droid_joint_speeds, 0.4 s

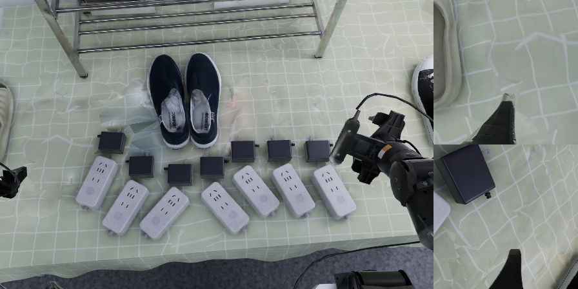R joints -4 59 -38 -3 32 -67, 282 -328 162, 64 -11 -76, 68 -37 63, 69. L joints 51 77 -40 -56 52 97, 279 410 134, 65 -18 -74, -26 -97 1, 74. Camera -3 -6 854, 39 -2 -92, -7 -100 0

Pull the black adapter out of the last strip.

[-0.14, -0.04, 0.04, 0.09, -0.02, -0.08, 0.30, 0.00, 0.00, 0.00, 0.00, 0.00, 0.00, 0.27]
